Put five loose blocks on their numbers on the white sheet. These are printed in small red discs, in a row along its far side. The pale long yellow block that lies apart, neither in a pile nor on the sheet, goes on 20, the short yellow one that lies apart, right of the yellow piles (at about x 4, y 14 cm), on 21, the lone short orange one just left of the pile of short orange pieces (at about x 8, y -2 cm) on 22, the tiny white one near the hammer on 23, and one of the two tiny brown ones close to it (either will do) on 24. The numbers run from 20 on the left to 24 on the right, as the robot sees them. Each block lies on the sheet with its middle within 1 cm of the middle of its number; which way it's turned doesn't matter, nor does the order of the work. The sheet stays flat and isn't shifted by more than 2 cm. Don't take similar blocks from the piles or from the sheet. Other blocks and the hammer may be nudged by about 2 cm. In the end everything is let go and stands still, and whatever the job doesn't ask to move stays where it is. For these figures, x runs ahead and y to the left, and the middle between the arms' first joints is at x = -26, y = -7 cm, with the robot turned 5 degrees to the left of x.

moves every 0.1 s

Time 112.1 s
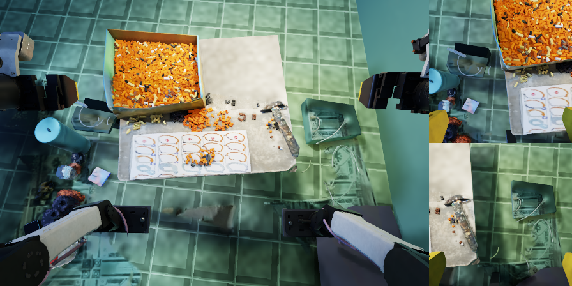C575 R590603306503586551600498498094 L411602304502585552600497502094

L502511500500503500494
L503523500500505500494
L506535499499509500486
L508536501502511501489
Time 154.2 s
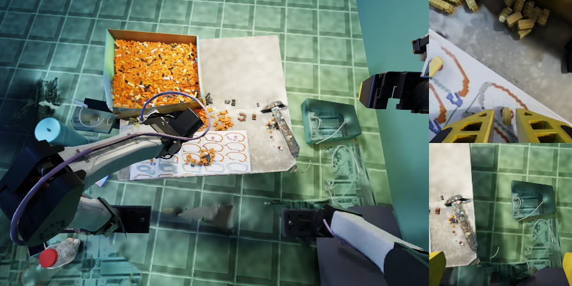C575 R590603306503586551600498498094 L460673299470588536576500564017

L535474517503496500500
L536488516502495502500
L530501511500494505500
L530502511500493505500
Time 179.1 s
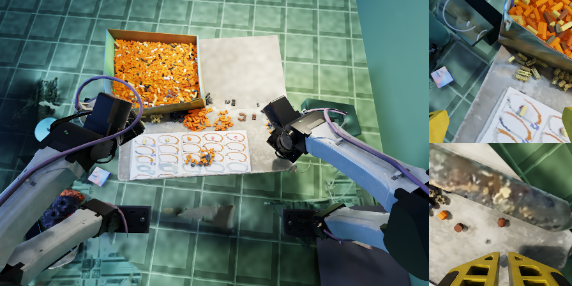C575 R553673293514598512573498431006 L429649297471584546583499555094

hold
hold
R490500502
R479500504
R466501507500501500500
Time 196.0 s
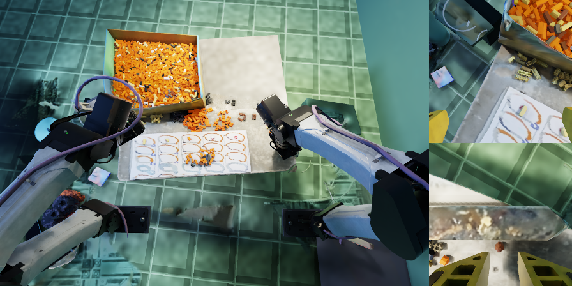C575 R556674295529595510540498409022 L429649297471584546583499555094

R500511502
R500511501
R500512500
R500512500
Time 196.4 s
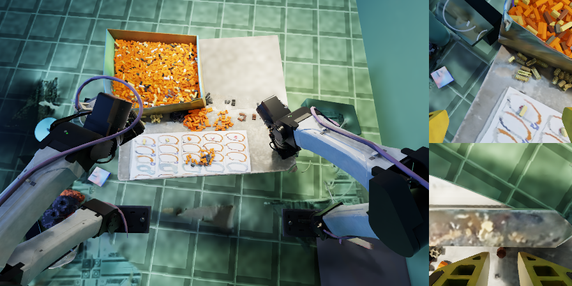C575 R556677296528595511541499409022 L429649297471584546583499555094

R500510500
R500509500
R500508500
R500507500
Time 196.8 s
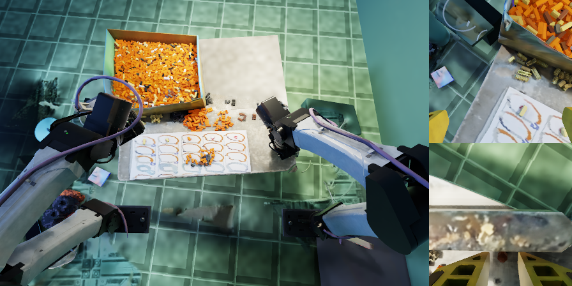C575 R556678296528595512541499409022 L429649297471584546583499555094

R500506500
R500505499
R500505499
R500505499
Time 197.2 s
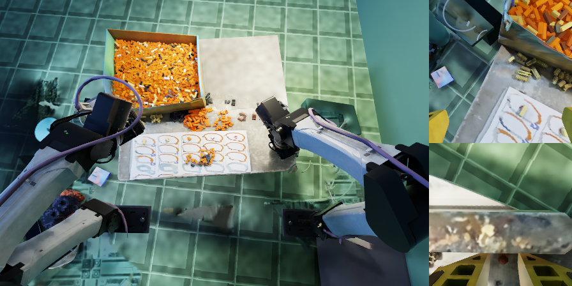C575 R556679296528595511541498409022 L429649297471584546583499555094

R500504499
hold
hold
hold
R499500500500500500495
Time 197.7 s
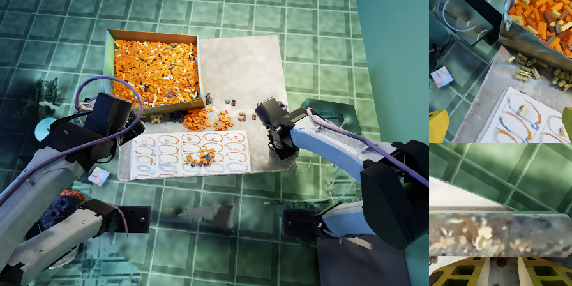C575 R556680296529595510541497409022 L429649297471584546583499555094

R499500500500500500495
R499500500500500500492
R499499500500500500492
R500499500500500500493
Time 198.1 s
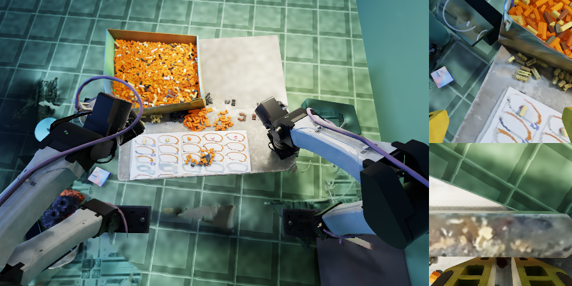C575 R556680296529595510541497409011 L429649297471584546583499555094

R500499500500500500495
R500499500500500500495
R500499500500500500495
R500499500500500500495
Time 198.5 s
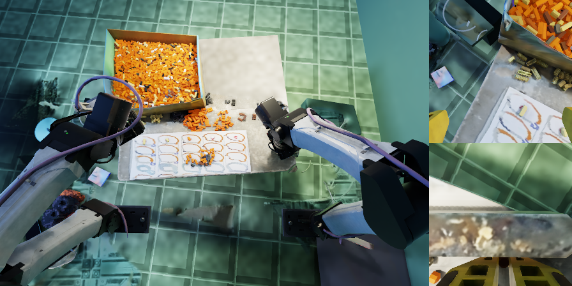C575 R556680296529595510541497409007 L429649297471584546583499555094

R500499500500500500495
R499494499500500500506
R498489499
R494481498
R490473499
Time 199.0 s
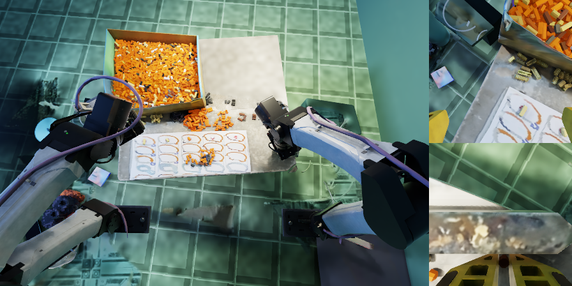C575 R557679295530595508541495409007 L429649297471584546583499555094

R491477499
R495484498
R499491497
R499494498
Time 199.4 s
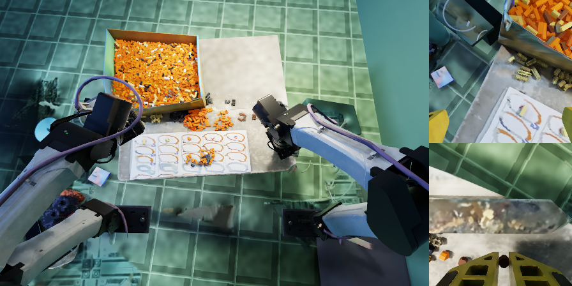C575 R555674295530595509542495409007 L429649297471584546583499555094

R498494500
R497494502
R497495502
R498497502
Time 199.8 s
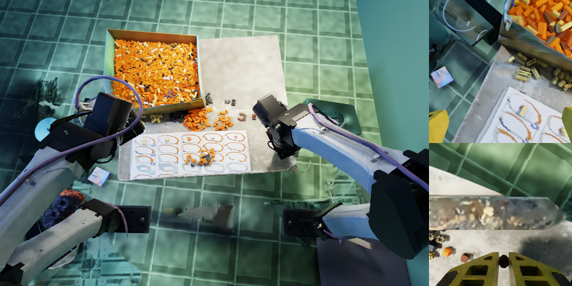C575 R554673295529595510541497409007 L429649297471584546583499555094

hold
hold
hold
R489500503
R478500505500499500500
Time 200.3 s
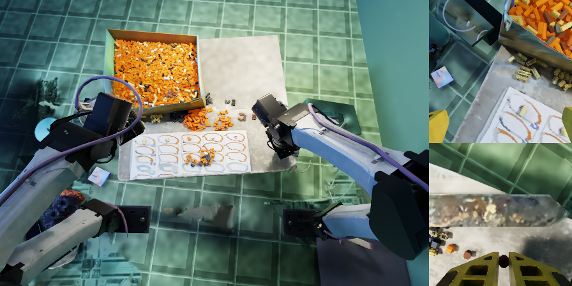C575 R553672296528595511541498409007 L429649297471584546583499555094

R465501507500498500500
R461506506498498499500
R467508503497499498500
R468507503497499498500
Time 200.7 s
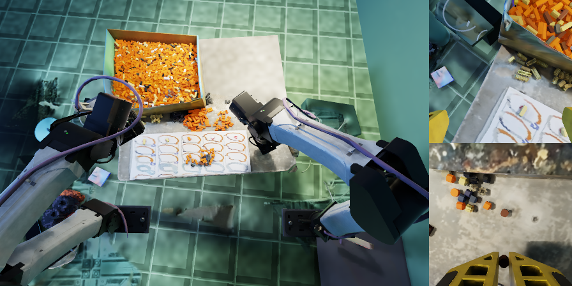C575 R539671299527595514545501411007 L429649297471584546583499555094

R466506502497499498500
R463507503497499498500
R465509502497499498500
R472511501496500497500
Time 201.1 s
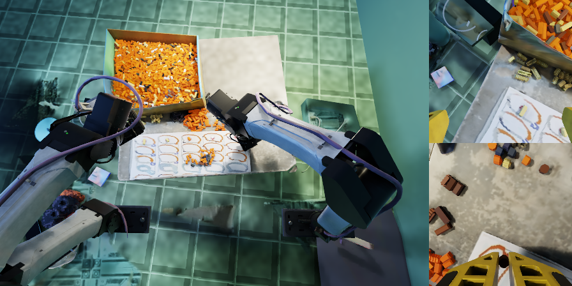C575 R526670302526595516548502412007 L429649297471584546583499555094

R479511499496500497500
R483511498496500497500
R489511497496500497500
R494515497496500497500
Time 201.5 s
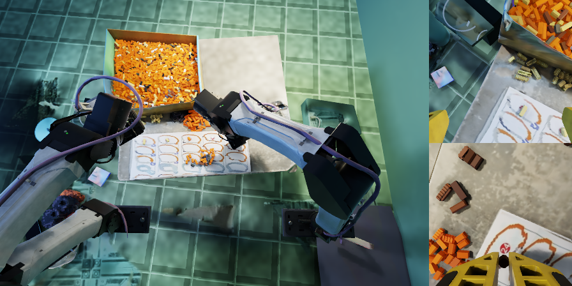C575 R519671304526595517549502413007 L429649297471584546583499555094

R498518496496500497500
R500520496496500497500
R499520496497500498500
R497520497497500499500
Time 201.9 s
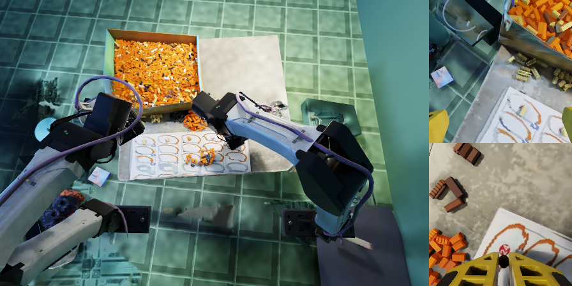C575 R518673303527595515549500413007 L429649297471584546583499555094

R496520498
R497520498
R498518498
R499515498
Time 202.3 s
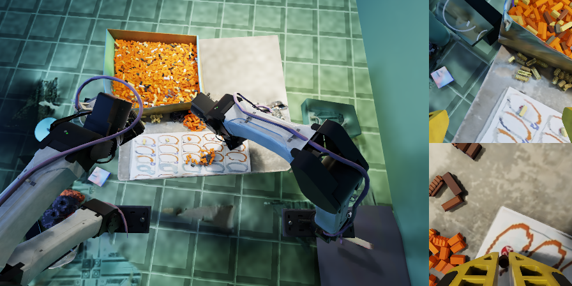C575 R518675304527595515549500413007 L429649297471584546583499555094

R499513497
R500513497
R500513497
R500513497
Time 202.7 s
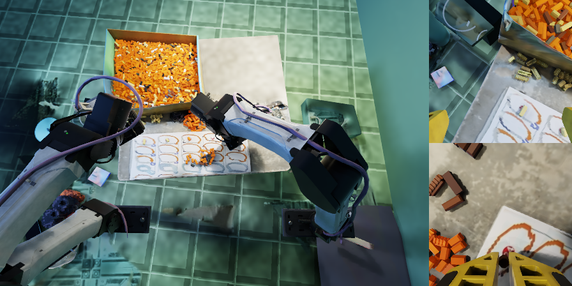C575 R517676304527595515549500413007 L429649297471584546583499555094

R500511497
R500507497
R501503498
R501502498
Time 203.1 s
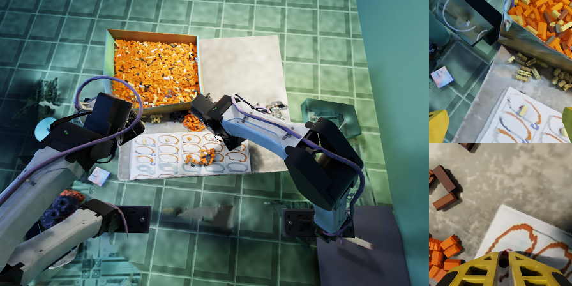C575 R517678303527595514549498413007 L429649297471584546583499555094

R502501498
R502501498
R502501498
hold
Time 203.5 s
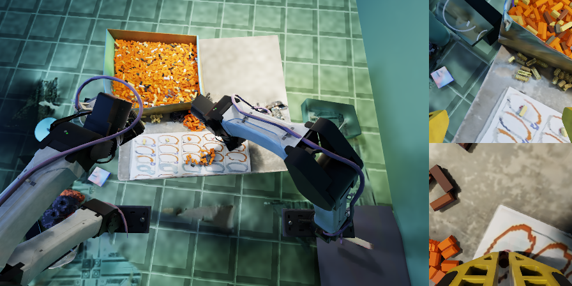C575 R517678303528595513549498413007 L429649297471584546583499555094

hold
hold
hold
R500499500500500500514
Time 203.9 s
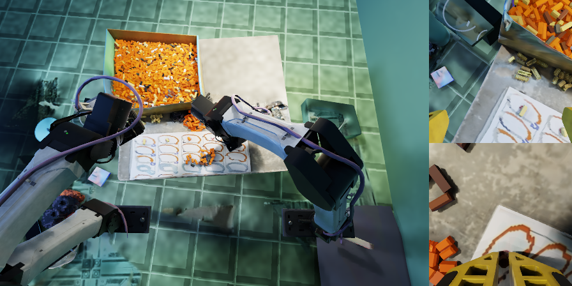C575 R517678303528595513549498413010 L429649297471584546583499555094

R500499500500500499511
R500499500500500500507
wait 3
R501492500
R501484500
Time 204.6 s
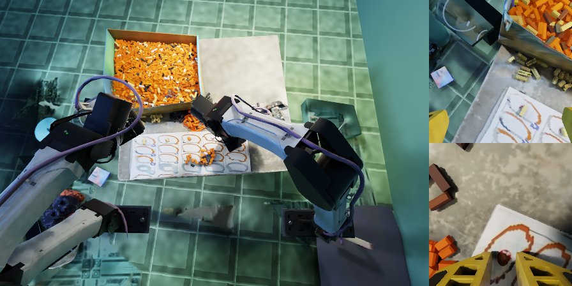C575 R518678302528595513549497413019 L429649297471584546583499555094

R509472498500500500514
R516461496501500501514
R526458494502500502529
R536462490502499502522
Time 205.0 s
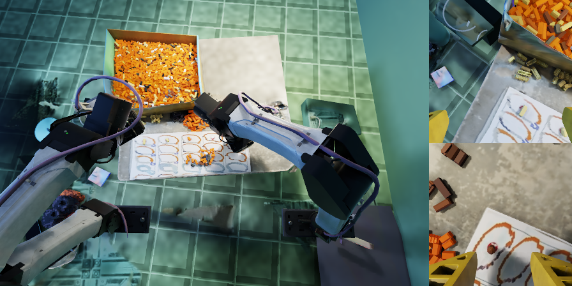C575 R522670300528595513548498413048 L429649297471584546583499555094

R542473488500499500512
R543479488500499499523
R539481489500498499523
R535482491501498500512
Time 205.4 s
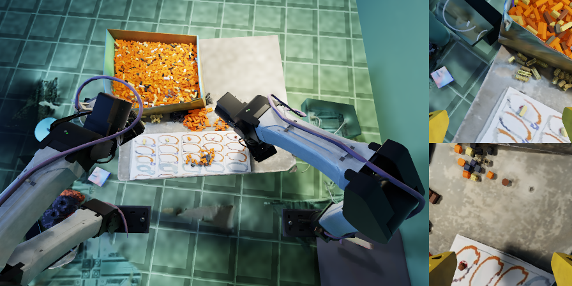C575 R534665295528595511547497412076 L429649297471584546583499555094

R527484494
R523486496502497500518
R520488497501497500518
R519489497501498499509
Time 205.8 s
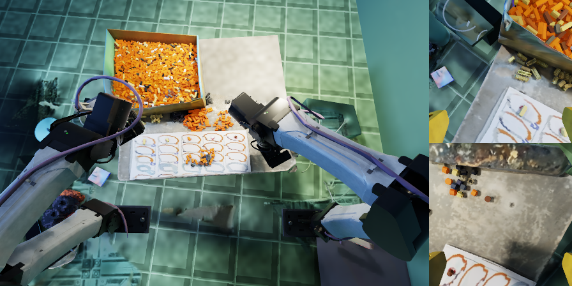C575 R541662293528595512548497412094 L429649297471584546583499555094

R517489498
R514491498
R514491499
R514491499
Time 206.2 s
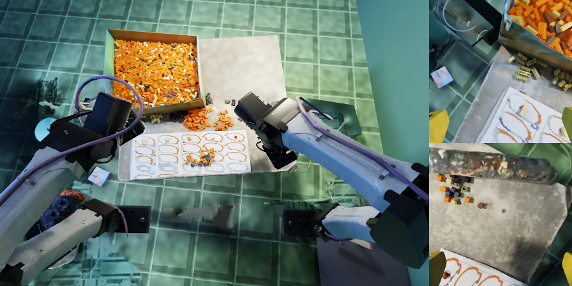C575 R544660292528595511548496412094 L429649297471584546583499555094

R514491499
R513492499
R510493500
R508494501
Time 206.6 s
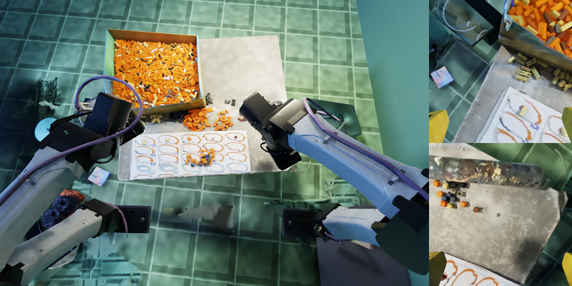C575 R546659291528595511548496412094 L429649297471584546583499555094

R506495502
R506495502
R505495502
R503497502
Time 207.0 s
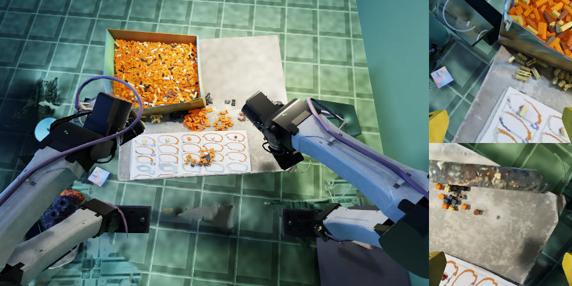C575 R547658292528595513549497413094 L429649297471584546583499555094

R502499501
hold
hold
hold
